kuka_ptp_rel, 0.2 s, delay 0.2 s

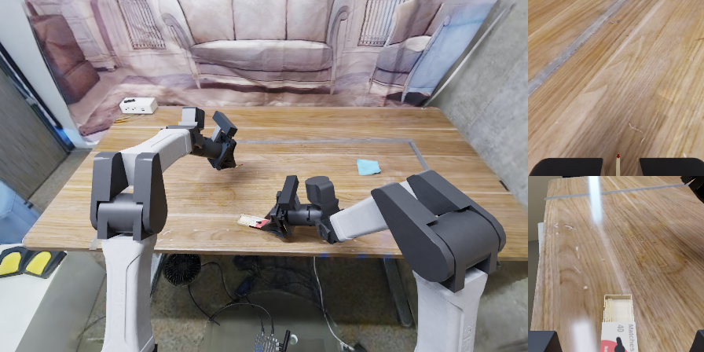R joints 23 119 54 34 -47 -23, 375 32 14, 24 90 -35, 96 -27 -2, 29. L joints -2 136 113 -29 39 42, 567 146 63, 45 -65 -62, -83 -55 -3, 1. Camera -14 25 626, 69 2 -73, 2 -100 -1

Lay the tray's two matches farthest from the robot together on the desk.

R: PTP_REL {A1 0.04, A2 -0.02, A3 -0.05, A4 0.05, A5 0.03, A6 0.03}
R: GRIP(0.0)
L: PTP_REL {A1 0.00, A2 0.48, A3 -0.32, A4 0.90, A5 -0.02, A6 0.21}
L: GRIP(0.3)
